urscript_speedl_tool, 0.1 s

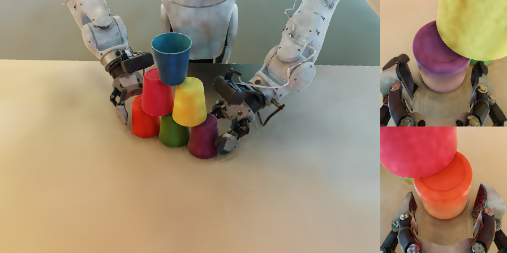R -110 563 609, 45 47 -76, -86 1 -51, 86. L 44 563 540, -77 46 -45, -51 -1 86, 83. Camera 595, 0 70 71, 100 -1 0

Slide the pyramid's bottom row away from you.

speedl(in_tool([0.007, 0.002, 0.015, 0.00, 0.00, 0.00]), a=5) # right
rq_move(71) # right
speedl(in_tool([0.001, 0.000, 0.012, 0.00, 0.00, 0.00]), a=5) # left
rq_move(77) # left
